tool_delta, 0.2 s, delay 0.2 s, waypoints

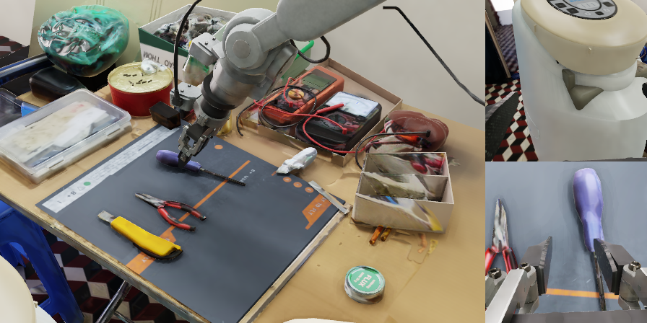R -95 654 825, -36 91 21, 51 0 86, 41. L -194 533 194, -75 29 59, 62 2 78, 100. Camera 712, 0 63 78, 100 0 0

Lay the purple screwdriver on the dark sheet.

R508524499502501496502
